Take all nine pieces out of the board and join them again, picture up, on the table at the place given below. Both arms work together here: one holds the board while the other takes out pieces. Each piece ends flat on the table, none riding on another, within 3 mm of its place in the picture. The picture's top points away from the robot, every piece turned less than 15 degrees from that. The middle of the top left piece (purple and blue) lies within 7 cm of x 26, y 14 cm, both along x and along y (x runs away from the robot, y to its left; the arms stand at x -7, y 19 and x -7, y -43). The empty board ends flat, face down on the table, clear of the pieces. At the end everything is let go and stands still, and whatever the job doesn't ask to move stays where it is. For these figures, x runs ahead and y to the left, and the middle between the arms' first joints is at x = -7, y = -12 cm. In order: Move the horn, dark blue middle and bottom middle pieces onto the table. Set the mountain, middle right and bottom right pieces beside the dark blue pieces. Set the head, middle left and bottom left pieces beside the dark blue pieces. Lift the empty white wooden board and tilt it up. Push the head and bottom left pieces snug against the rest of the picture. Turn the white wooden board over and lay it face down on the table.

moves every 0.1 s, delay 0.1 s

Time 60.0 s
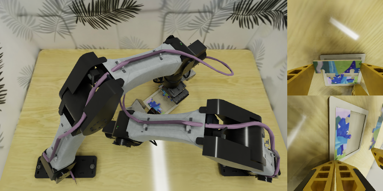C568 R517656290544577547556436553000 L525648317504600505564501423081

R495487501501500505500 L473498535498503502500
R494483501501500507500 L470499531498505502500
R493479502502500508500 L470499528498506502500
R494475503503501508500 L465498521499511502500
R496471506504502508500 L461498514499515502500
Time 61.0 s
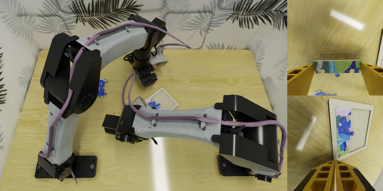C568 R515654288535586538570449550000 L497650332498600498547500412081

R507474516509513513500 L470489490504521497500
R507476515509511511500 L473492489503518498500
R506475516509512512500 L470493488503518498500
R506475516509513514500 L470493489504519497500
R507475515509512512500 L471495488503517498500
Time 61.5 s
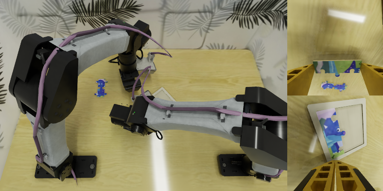C568 R517653290528590533583460539000 L486650327498600498527499404081

R507475516509513512500 L469498488503517498500
R505476516509513513500 L468502490504517498500
R507477516508513512500 L466505487503517498500
R508477517508515514500 L468507497503512498500
R508477518508518516500 L472509507504508498500
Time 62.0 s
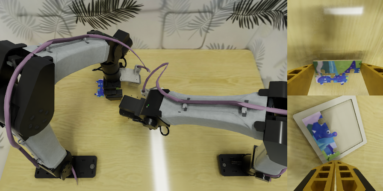C568 R520652292519594528593473524000 L472653320498600497509497400081

R509477518508520517500 L483505509505505498500
R508477518508521518500 L491501505504504498500
R507478518508521518500 L498498502503503498500
R507479517508521519500 L499497500502502499500
R507480518507521519500 L499496498
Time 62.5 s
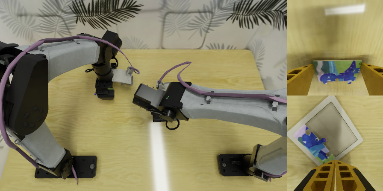C568 R523652294506597524600493501000 L467656322499600499503499400081

R507480518507521519500 L499496498
R506479519507521519500 L499496498
R506479518507522519500 L499496499
R507479518507522519500 L500497500
R507480518506522519500
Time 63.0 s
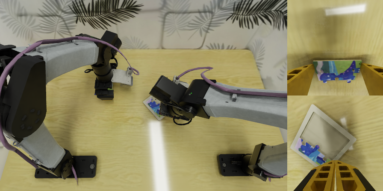C568 R526651296490597522596515477000 L466655322499600500502500400081

R508481518506522519500
R507481518506522519500
R508481518505522519500
R507481519505522519500
R508481518505522519500
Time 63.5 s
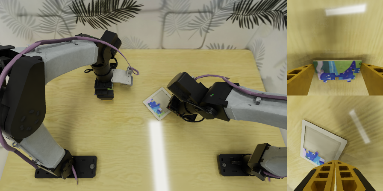C568 R530651298474594523582534453000 L466655322499600501502501400081

R508481517505522520500
R509482517505522520500
R508482518505521520500
R504482518506516515500
R502485517506512510500
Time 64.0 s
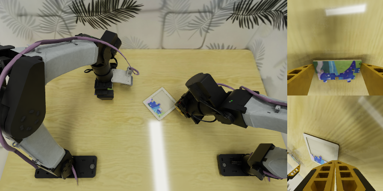C568 R534651299459587527559548435000 L466655322499600501502501400081

R500487516507509507500
R503491515507509505500
R505494514507509503500
R505493515507508502500
R504490516508507501500
